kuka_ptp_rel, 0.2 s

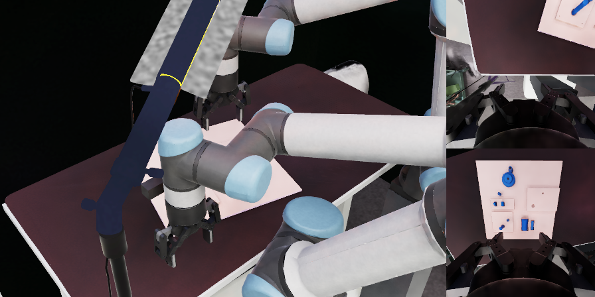R joints -147 -80 101 -111 -90 48, 382 153 212, 0 0 -100, -26 -97 0, 85. L joints -161 -129 146 -106 -91 19, 149 442 151, -1 -1 -100, 0 -100 1, 85. Camera -401 825 925, 60 -52 -61, -66 -76 -1

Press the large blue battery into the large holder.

R: PTP_REL {A1 -0.01, A2 0.03, A3 0.04, A4 -0.06, A5 0.00, A6 -0.01}
R: GRIP(84.8)
